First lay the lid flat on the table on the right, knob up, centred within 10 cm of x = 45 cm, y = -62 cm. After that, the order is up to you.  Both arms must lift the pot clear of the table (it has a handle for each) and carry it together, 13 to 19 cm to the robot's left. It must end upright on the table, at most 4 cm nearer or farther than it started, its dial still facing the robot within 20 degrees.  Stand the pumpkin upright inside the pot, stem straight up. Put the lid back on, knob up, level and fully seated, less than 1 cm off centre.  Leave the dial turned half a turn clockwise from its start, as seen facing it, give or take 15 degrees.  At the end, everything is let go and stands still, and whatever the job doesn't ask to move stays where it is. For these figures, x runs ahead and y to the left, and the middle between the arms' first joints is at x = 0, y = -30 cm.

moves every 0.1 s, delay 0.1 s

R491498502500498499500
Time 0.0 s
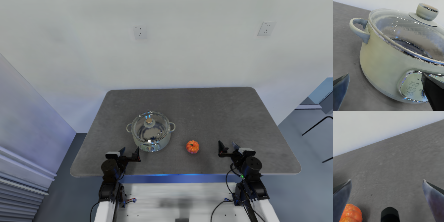C549 R579672338482519597592538509088 L448681337525529592594471484088

R483497504499496497500
R465490510500492494500
R450484515501489492500
R441479518502487491500
R440477520503487491500
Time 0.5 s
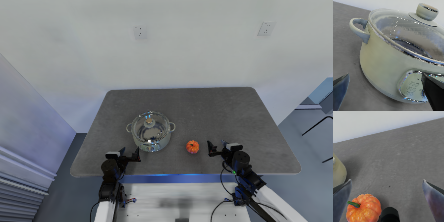C549 R559670342467527590592530525088 L448681337525529592594471484088

R437478519502485491500
R435481518501485491500
R435483518501484490500
R435485517500484490500
R434486516499483490500
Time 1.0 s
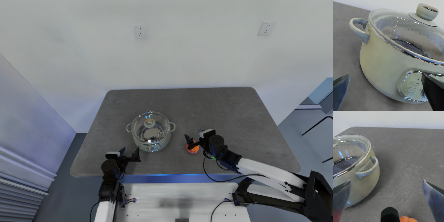C549 R527662351449534579586516548088 L448681337525529592594471484088

R434489515499483489500
R435492514498483488500
R435493514498482487500
R441495512498484488500
R448498510498485489500
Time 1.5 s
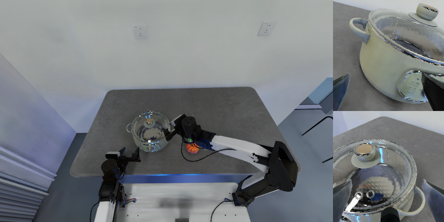C549 R495654360436545563572504569088 L448681337525529592594471484088

R464502506498489492500
R477504503498493494500
R488505500499497496500
R495505499
R498505500
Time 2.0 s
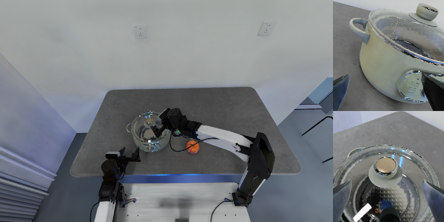C549 R484653361433550555564501577088 L448681337525529592594471484088

R498505501
R498505501
R498504501
R498504501
R498504501
R498504500
R498504500
R499503500
R499503500
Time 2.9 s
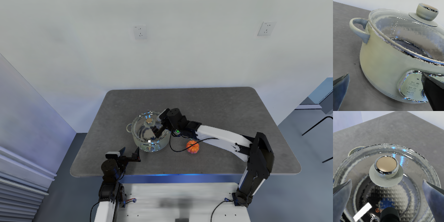C549 R484654361434551555564501577088 L448681337525529592594471484088

R499503500
R499503500
R499503500
R499503500
R499502500
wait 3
R497503503
R494504505
R488509510500500500491
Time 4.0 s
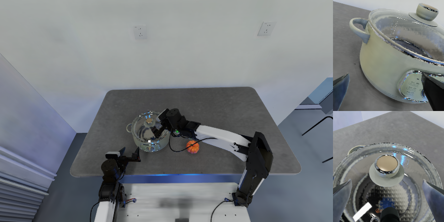C549 R483656362434552555564500577088 L448681337525529592594471484088

R483510515500500501491
R480514517500500501487
R480514518500500501491
R482512516501500501490
R484511515501500501494
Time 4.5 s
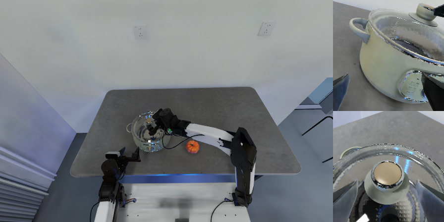C549 R474663369435552555564500577069 L448681337525529592594471484088

R488507511501500501495
R493504507
R496500504500500501460
R498498503500500501460
R499499502500500501460
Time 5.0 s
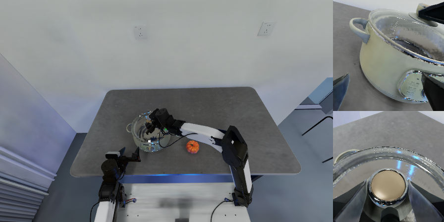C549 R471665372435552555564500576046 L448681337525529592594471484088

R500500501500500501460
R500500501500500501460
R500499502500500501460
R500500501
R499492502
R498483503501500502490
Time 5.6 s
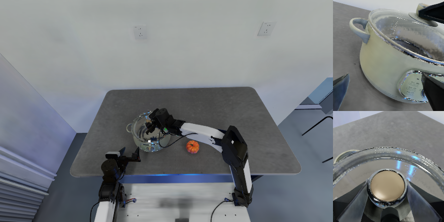C549 R471665372435552555564500576046 L448681337525529592594471484088

R498469503503500504490
R496454504505500507490
R509445508507503509490
R522437512509506511490
R546450516508512510490
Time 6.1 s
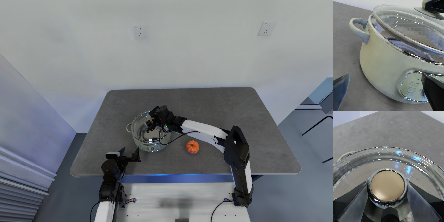C549 R475657372435552556565500576046 L448681337525529592594471484088

R564469518507516508490
R573482520506518506490
R572481520506518506490
R568475518508517508490
R567472517509516508490
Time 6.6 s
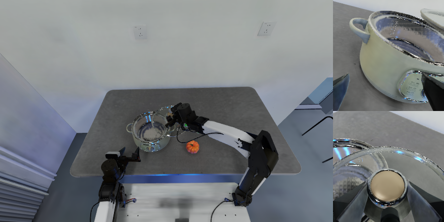C549 R510658378453553571583499556046 L448681337525529592594471484088

R568474518509517507490
R570477518508517506490
R571478518508517506490
R570479518509516506490
R569479518509516505490
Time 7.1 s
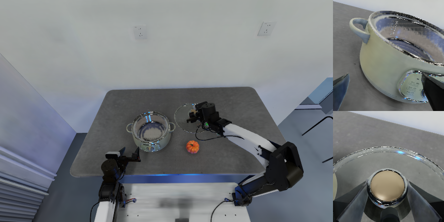C549 R546660384474552581595499530046 L448681337525529592594471484088

R568478517510515504490
R569479517510515503490
R569480517510515503490
R563491517510513502490
R557502517510512501490
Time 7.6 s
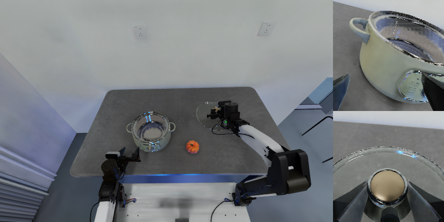C549 R581663389498551586600500503046 L448681337525529592594471484088

R536520515509507501490
R519530512510503501490
R504533512511500501490
R500531513512499500490
R500516512511499500490
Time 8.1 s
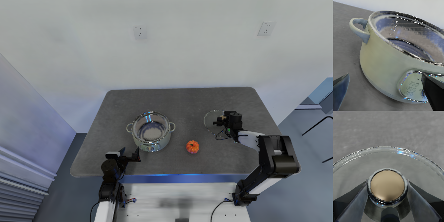C549 R592691390504554584600500495046 L448681337525529592594471484088

R500505509509500500490
R500498508507500500490
R500499506506500500490
R499501504504500501530
R499503501502500501530
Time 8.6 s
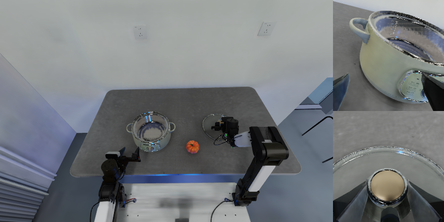C549 R591697391504551586600500496050 L448681337525529592594471484088

R499503499500500501524
R499501499500500501505
hold
hold
R499496496
R499491492
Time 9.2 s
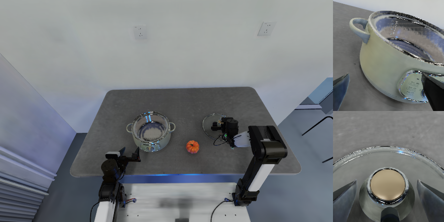C549 R591698390503551586600500496074 L448681337525529592594471484088

R498479483500499500511
R497472475499499500511
R482476464495493499509
R469486455491487498500
R457497449488482497500
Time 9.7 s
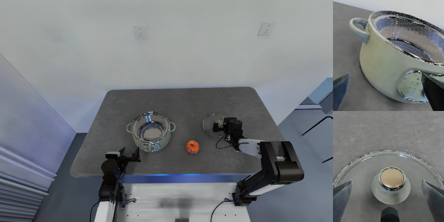C549 R585686378498553585600499503087 L448681337525529592594471484088

R453503448487481496500
R451504447486480496500
R453503447486480496500
R454503447486480496500
R455502447487480496500
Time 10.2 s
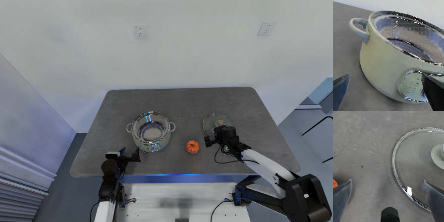C549 R561685353474569568593498538087 L448681337525529592594471484088

R460501453489483496500
R465500459490486496500
R477500472493491497500
R487499482495495498500
R496499492497499499500
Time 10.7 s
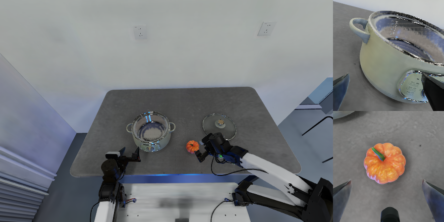C549 R545685336464579550581500559087 L448681337525529592594471484088

R499499497
hold
hold
R501498500
hold
hold
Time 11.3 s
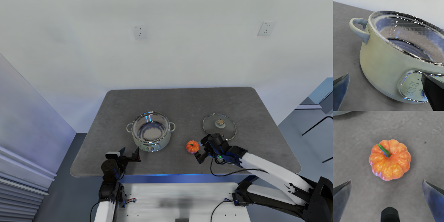C549 R545685335465580549581500559087 L448681337525529592594471484088

hold
hold
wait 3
R500507502
R499514503
R498527507
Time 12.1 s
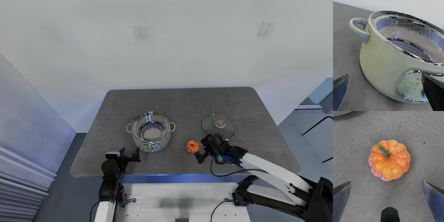C549 R545687335465580549581500558087 L448681337525529592594471484088

R496537510501500501500
R492535514
R489527518503500502500
R486514521503500502500
R485507520
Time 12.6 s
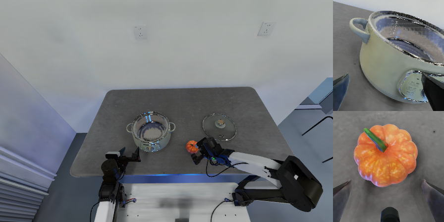C549 R543703341467581549582500557087 L448681337525529592594471484088

R486501520
R487501517
R491501512
R494502507
R497501503500499501460
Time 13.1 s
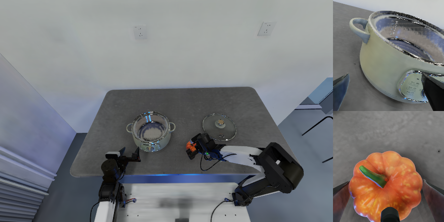C549 R538704348466580550583500556087 L448681337525529592594471484088

R499501501500499501460
R499501501500499500460
R499501501500499500460
R499501500500499500460
R499501499500499500460
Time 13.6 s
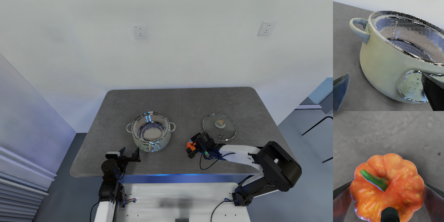C549 R537704349466580550583500556079 L448681337525529592594471484088

hold
R499492499
R499483499
R493464502
R488451502499497500490
R482443503499496499490
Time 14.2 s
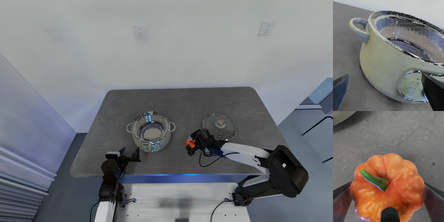C549 R534690351464578551581500558079 L448681337525529592594471484088

R480444503498495498490
R471451506497494498490 L503496500500500499500
R463458510497493498490 L506491500501501498500
R452476513497492498490 L512479498502501495494
R444487517498492498490 L518470497503502493494
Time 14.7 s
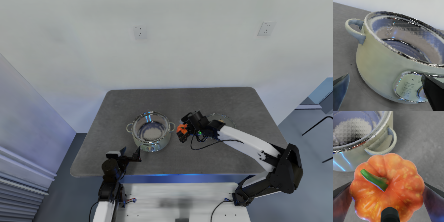C549 R516664357459578547575500566079 L451678336527527592593469481086

R440499519498492498490 L521465494503501490489
R438503520499492499490 L520466493501500488492
R439507520499492499490 L518472493498499487489
R439510520499492499490 L516480494495498488493
R449522518499494499490 L515492495492496492489
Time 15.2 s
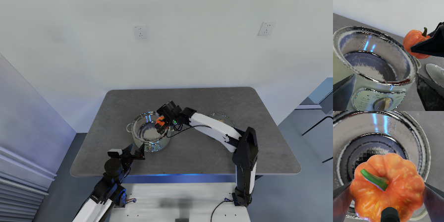C549 R486663368454579542567500574079 L464663333537521591585454476070

R458535515499496499490 L514500496491495495492
R467544513499497498490 L512513497490493500489
R471545513 L512520498490492504493
R478541510 L509529496492490511489
R483538508 L506532495495489515492
